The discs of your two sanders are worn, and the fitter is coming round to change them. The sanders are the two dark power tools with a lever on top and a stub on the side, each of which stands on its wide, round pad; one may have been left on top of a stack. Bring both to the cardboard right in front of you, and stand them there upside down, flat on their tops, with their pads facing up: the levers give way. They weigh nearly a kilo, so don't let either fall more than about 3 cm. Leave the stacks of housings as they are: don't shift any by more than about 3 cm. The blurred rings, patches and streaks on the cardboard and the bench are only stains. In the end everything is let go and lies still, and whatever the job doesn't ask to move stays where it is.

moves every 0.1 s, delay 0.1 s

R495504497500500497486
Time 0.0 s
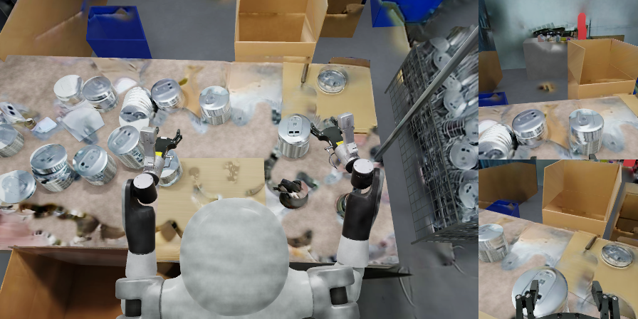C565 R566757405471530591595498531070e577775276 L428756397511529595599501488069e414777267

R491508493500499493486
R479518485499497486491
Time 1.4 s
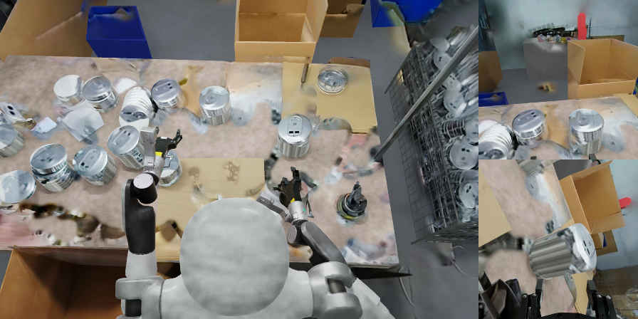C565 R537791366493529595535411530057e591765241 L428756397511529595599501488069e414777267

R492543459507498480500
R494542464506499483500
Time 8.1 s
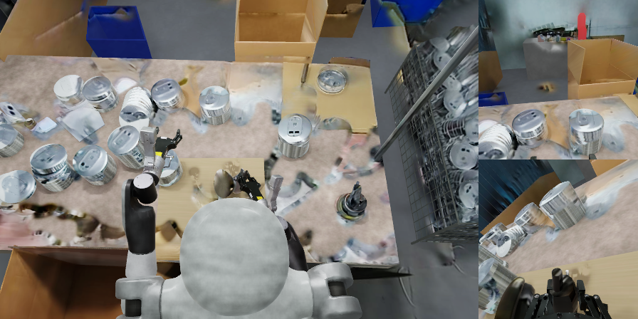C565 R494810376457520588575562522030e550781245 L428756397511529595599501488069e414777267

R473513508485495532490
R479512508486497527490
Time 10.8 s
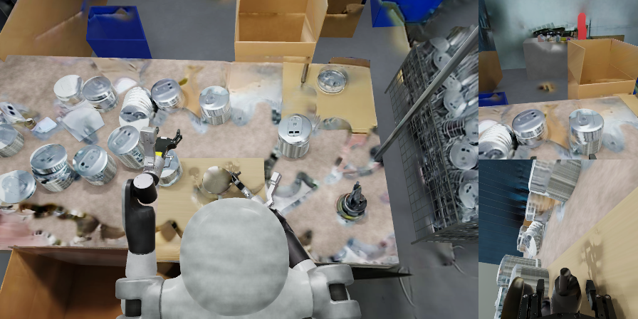C565 R484820379442520579537593503055e555783258 L428756397511529595599501488069e414777267

R524497511
R528497513
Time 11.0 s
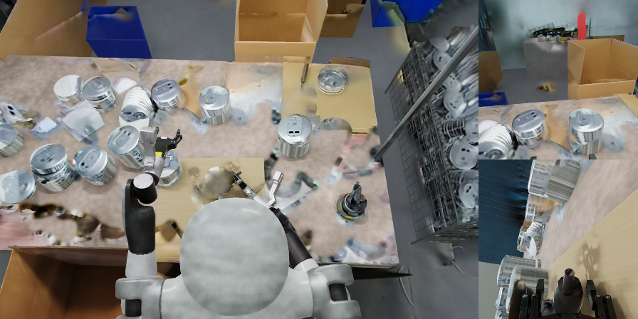C565 R487820380441520578537593503056e557782259 L428756397511529595599501488069e414777267

R537496512501503497500
R543496509501504494500
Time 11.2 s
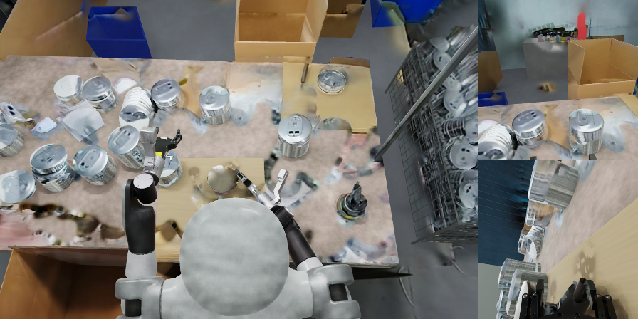C565 R492819382442520579537593504056e559782259 L428756397511529595599501488069e414777267

R554492502502506488507
R561490497501508484507
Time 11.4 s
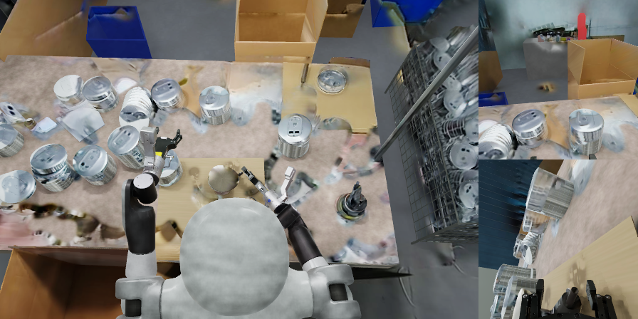C565 R503818384447523581545589504058e565781257 L428756397511529595599501488069e414777267

R566488491500509481505
R568486488500509479500
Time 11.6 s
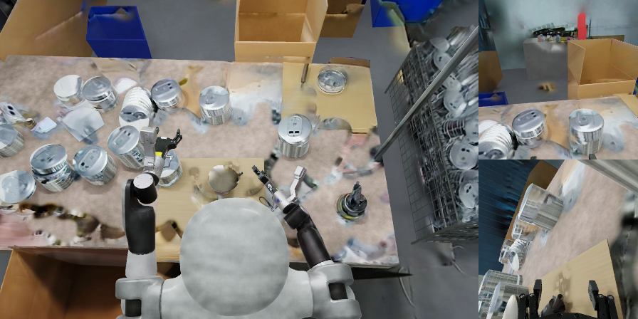C565 R513816383453528584554584502062e569780254 L428756397511529595599501488069e414777267

R568485485499509479500
R568484483498508479500
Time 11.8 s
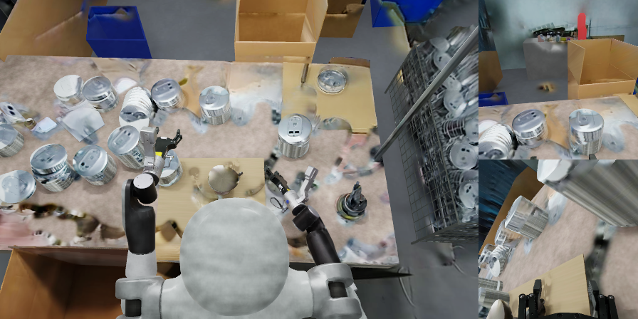C565 R527813382463534586566575499062e575777250 L428756397511529595599501488069e414777267

R565484478496507480500
R565484476495507480500e523479474
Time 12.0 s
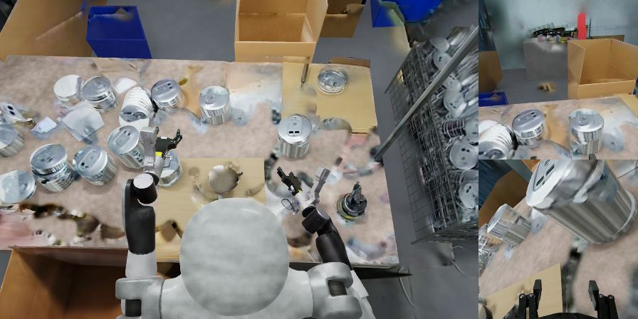C565 R540810379473540588577564494062e581773245 L428756397511529595599501488069e414777267

R562485472494506480500e521477474
R562485470493506481500
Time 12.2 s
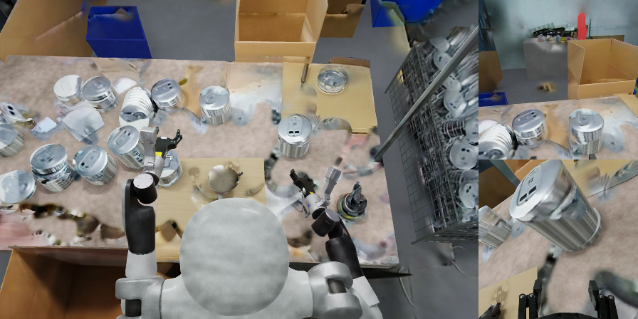C565 R553807374484547587585551488062e586768240 L428756397511529595599501488069e414777267

R560484467491505482500
R558484464490504483500
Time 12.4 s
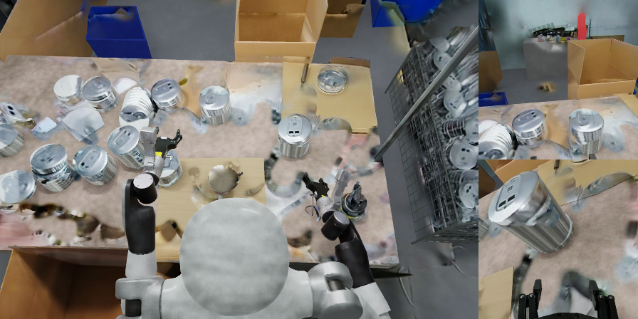C565 R566804368494553585591538483062e591763235 L428756397511529595599501488069e414777267

R556486461490503484500
R555489459489503485500
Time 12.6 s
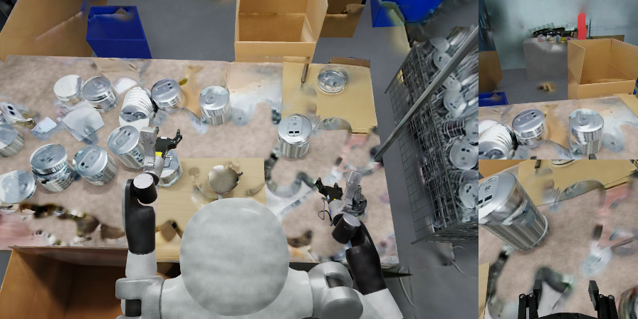C565 R578800361503558581594525478062e595756230 L428756397511529595599501488069e414777267

R551493460488502487500e504473475
R546495463489502489500e500477477
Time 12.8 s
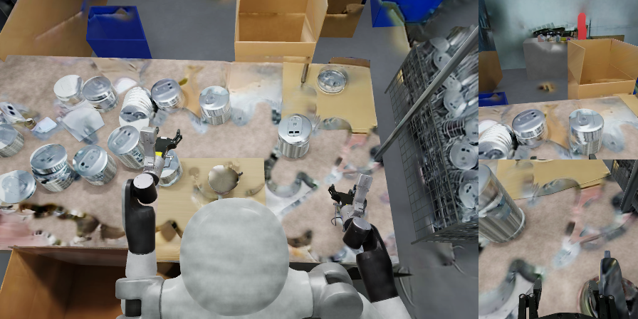C565 R590798354511564576596513475062e597750225 L428756397511529595599501488069e414777267

R533497473493502493500
R520499482495501496500
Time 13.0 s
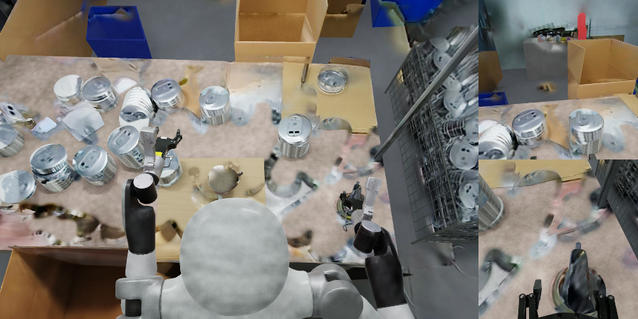C565 R599797347517568572596504474062e597746221 L428756397511529595599501488069e414777267

R508500492
R502500499
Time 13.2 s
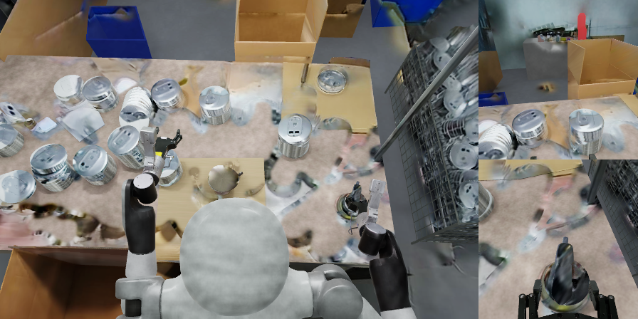C565 R602797344519569569596500473062e597744219 L428756397511529595599501488069e414777267

R499500501
hold
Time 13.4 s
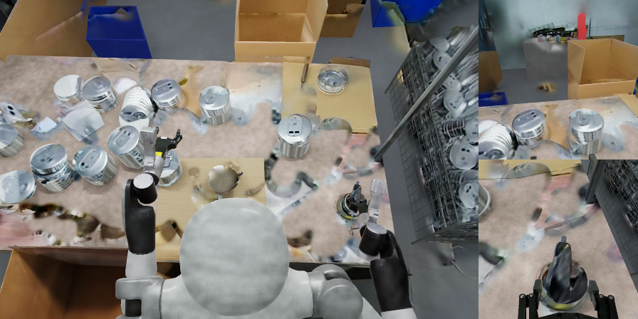C565 R603797344519570569596500473062e597744219 L428756397511529595599501488069e414777267

hold
R499499501
hold
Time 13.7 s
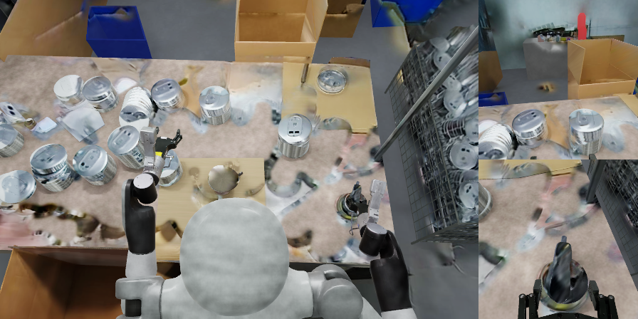C565 R603797344519570569596500473062e597744219 L428756397511529595599501488069e414777267

hold
R501503505499500500500
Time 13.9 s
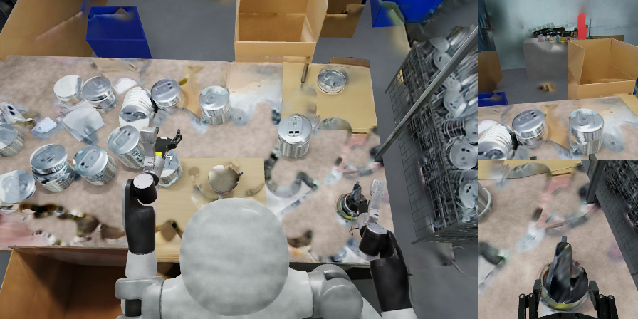C565 R603797344519570569596500473062e598744219 L428756397511529595599501488069e414777267

R502506509498500501500
R503511520496500502500
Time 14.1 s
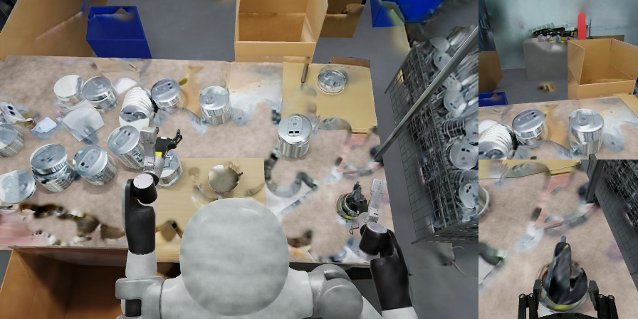C565 R603798344519570568596500473062e599744221 L428756397511529595599501488069e414777267

R506515527494501502500
R507516530493500502500
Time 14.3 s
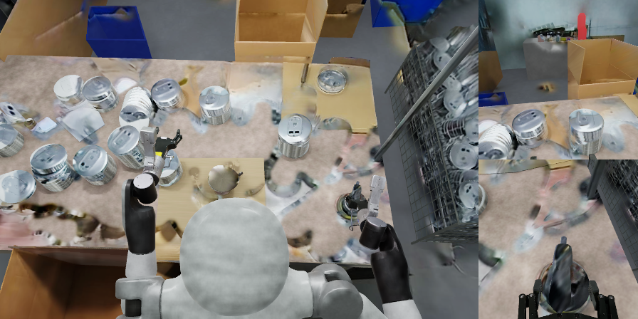C565 R604802348519574565596500472062e601746226 L428756397511529595599501488069e414777267

R506518529493500502500
R505519523494500502500
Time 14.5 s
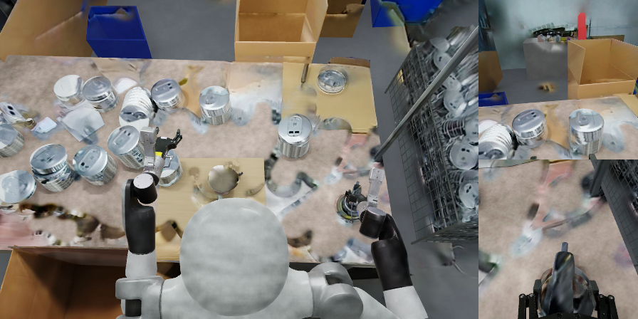C565 R605806353518578560596500472062e604748235 L428756397511529595599501488069e414777267

R504520518495499502500
R503518512495499501500
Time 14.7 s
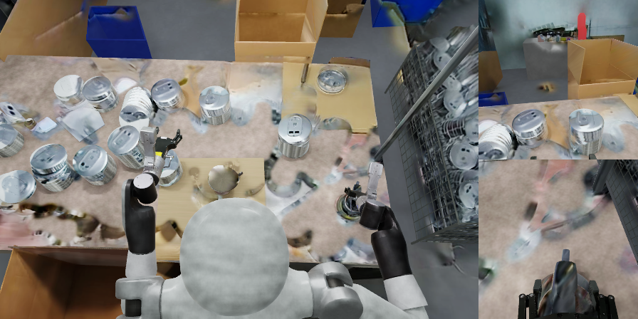C565 R606810357517581557596500472062e606748241 L428756397511529595599501488069e414777267

R502515509496500501500e500507517
R500509507498500501460e498507511
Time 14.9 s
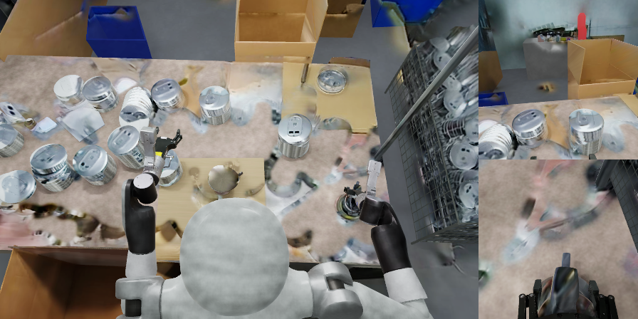C565 R607814359516583554596500472062e607749245 L428756397511529595599501488069e414777267

R499505505499500501460
R499502502499500501460
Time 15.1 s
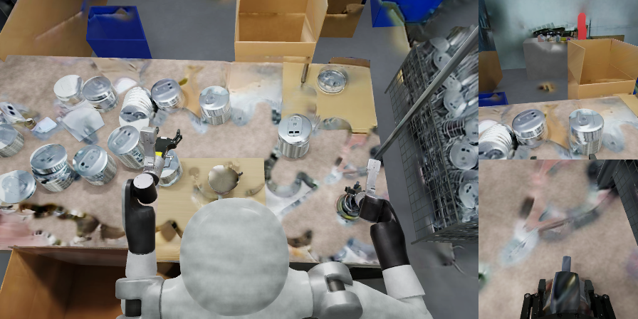C565 R607816360516583553596500472042e607750247 L428756397511529595599501488069e414777267

R499501501500500500468
R499501500500500500469
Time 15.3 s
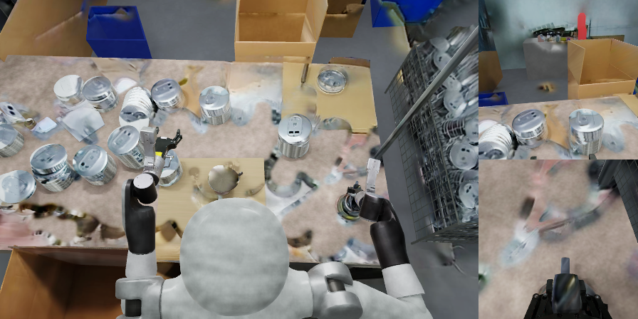C565 R607816360515584552596500472032e607750248 L428756397511529595599501488069e414777267

R499501500500500500469
hold
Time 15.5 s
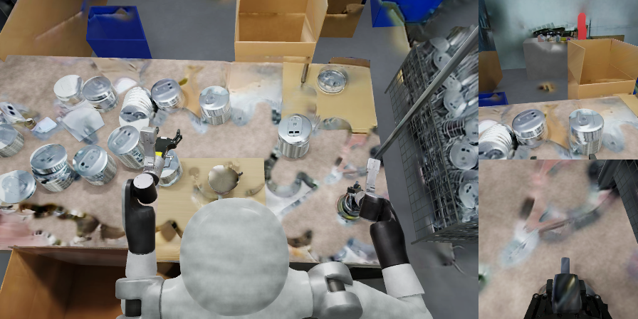C565 R607816360516584553596500472032e607750248 L428756397511529595599501488069e414777267

hold
R499498500
R499494500
R499487500
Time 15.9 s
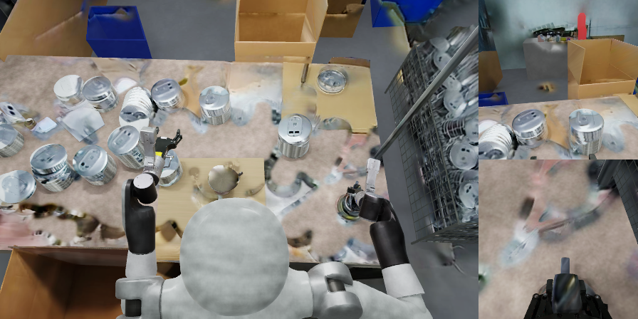C565 R607816360515584552596500472032e607750248 L428756397511529595599501488069e414777267

R500480502
R502479505
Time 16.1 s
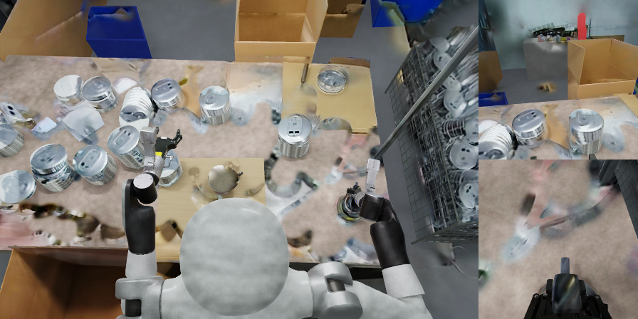C565 R606814359515585551596500472032e607750247 L428756397511529595599501488069e414777267

R502484504e506490501
R502489504e506491501
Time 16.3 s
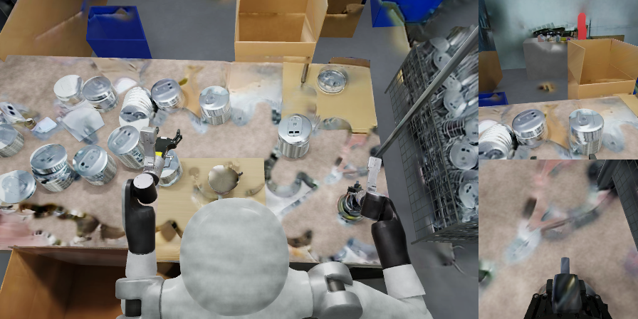C565 R606812359515585551596500472032e607750247 L428756397511529595599501488069e414777267

R503492504
R502494504
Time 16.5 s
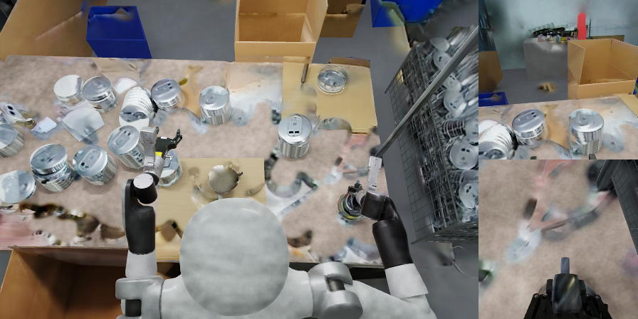C565 R606811359515585551596500472032e608748247 L428756397511529595599501488069e414777267

R502494504
R502494504
R502494504
R501495503
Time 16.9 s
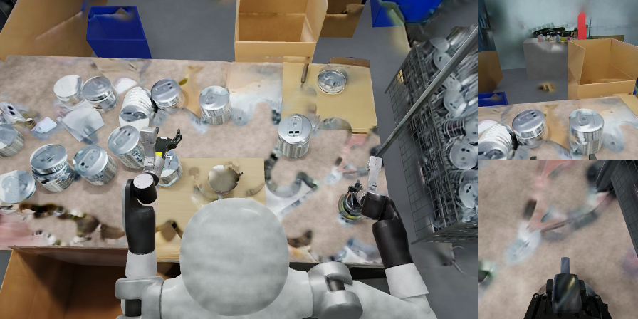C565 R607810360515584551596500472032e608748248 L428756397511529595599501488069e414777267

R500496502
R500498501
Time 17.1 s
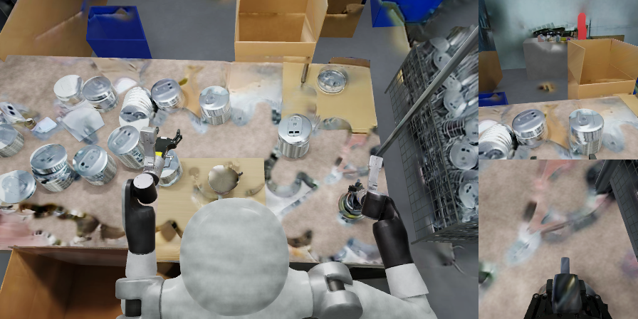C565 R607810360515584552596500472032e608748248 L428756397511529595599501488069e414777267

hold
hold
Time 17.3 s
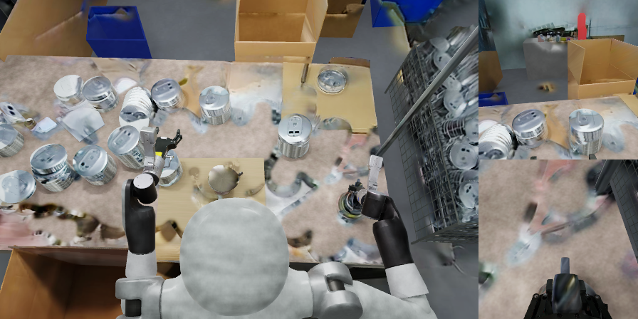C565 R607809360515584552596500472032e608748248 L428756397511529595599501488069e414777267

hold
R498499502500496500490
R495497504500492500490
R491497506499484500490
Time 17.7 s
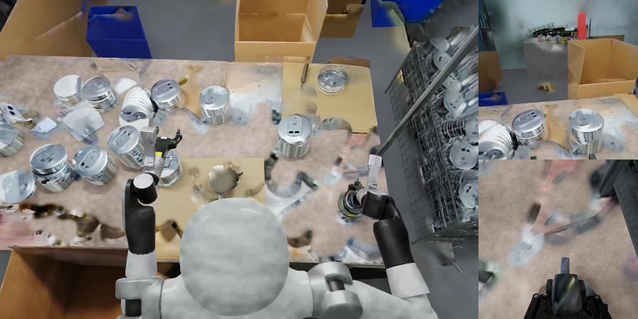C565 R605808361512584554597500478032e610746248 L428756397511529595599501488069e414777267

R486497508499477500490
R485499509499473499490
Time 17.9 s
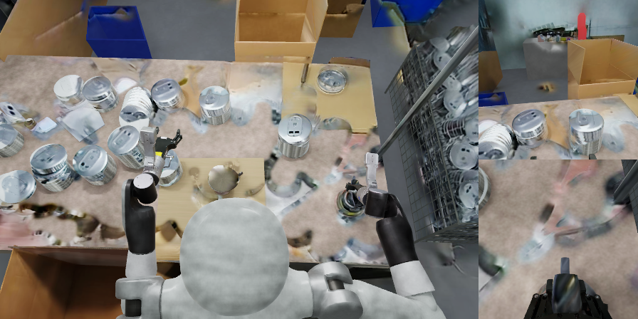C565 R602808363505584555599501490032e612742249 L428756397511529595599501488069e414777267

R483500511499471499490
R482503510499469498490
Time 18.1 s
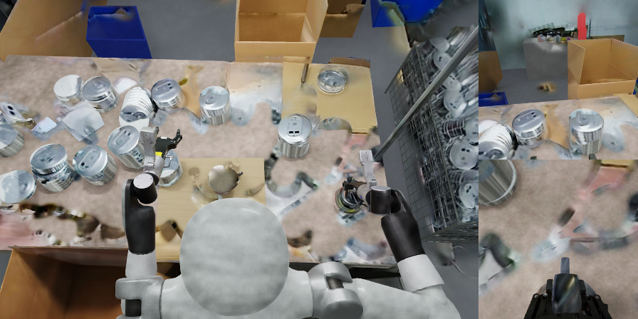C565 R598807365493583555599501510032e615734253 L428756397511529595599501488069e414777267

R483503510499469498490
R484501512499470498490
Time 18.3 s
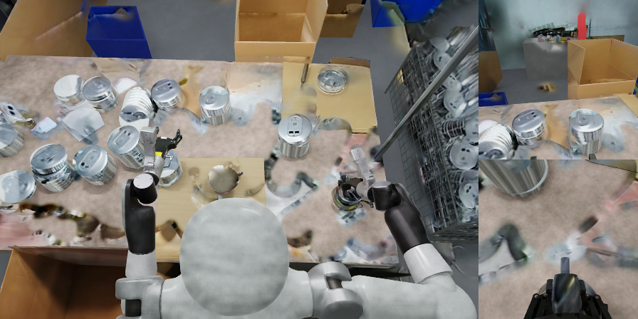C565 R593808367480583552594502533032e618726259 L428756397511529595599501488069e414777267

R486496515500470498490
R481492522502469500490
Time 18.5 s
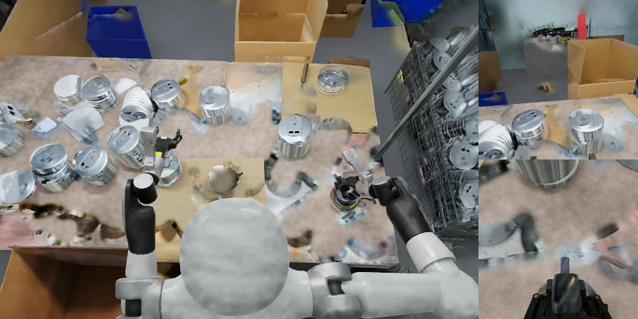C565 R590810367472585544585500553032e618723265 L428756397511529595599501488069e414777267

R476491526503470503490
R476492524502471503490
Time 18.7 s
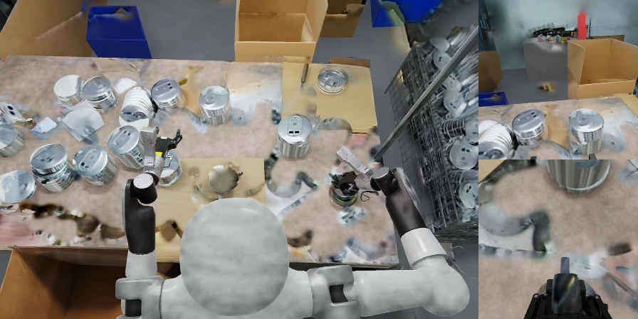C565 R586809370462585536570500572032e616730270 L428756397511529595599501488069e414777267

R477494521502472502490
R476494521502471502490
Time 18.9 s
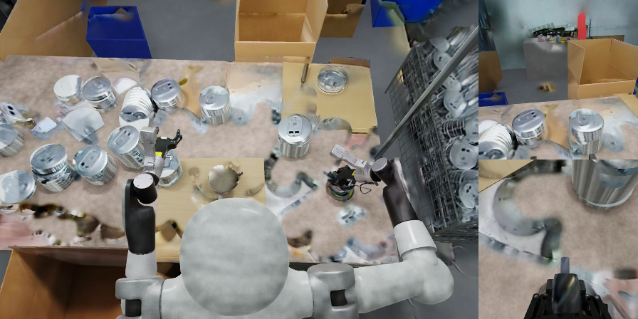C565 R582809373454585527552501585032e612736277 L428756397511529595599501488069e414777267

R477496520501471501490
R479498519501476501490
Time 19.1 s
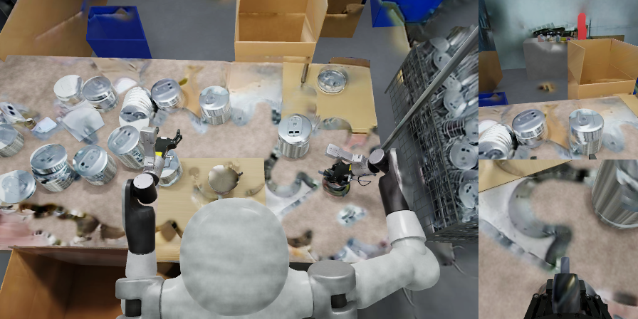C565 R578809375449585517532500595032e608740286 L428756397511529595599501488069e414777267

R480500516501480502490
R487506510500488501490
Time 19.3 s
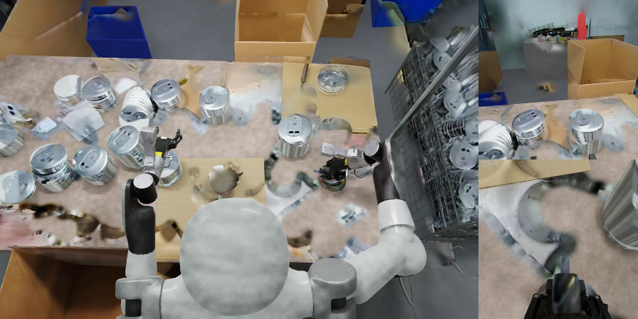C565 R574810378446584508515500599032e603741294 L428756397511529595599501488069e414777267

R496509507500494499490
R497512504
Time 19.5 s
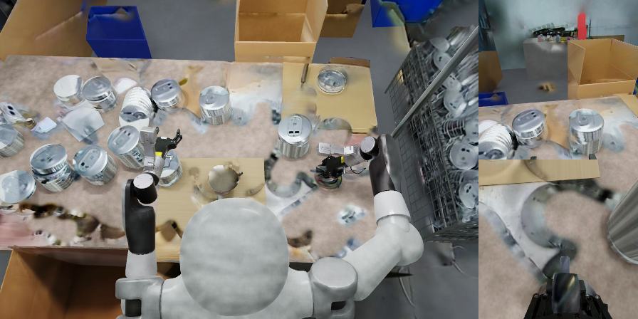C565 R572811379446584504508500600032e601739299 L428756397511529595599501488069e414777267

R497513502
R498509501e499495506
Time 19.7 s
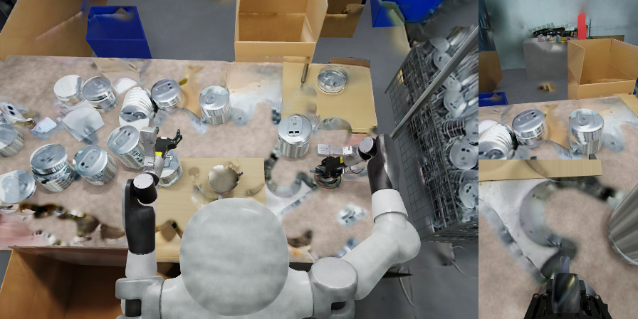C565 R572814380446584504506500600032e600739301 L428756397511529595599501488069e414777267

R498506500e501492505
R501503500
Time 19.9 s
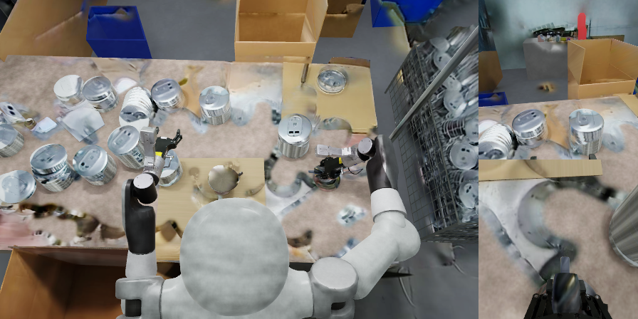C565 R571815380445584504507500600032e599739301 L428756397511529595599501488069e414777267

R501502500
R500502499
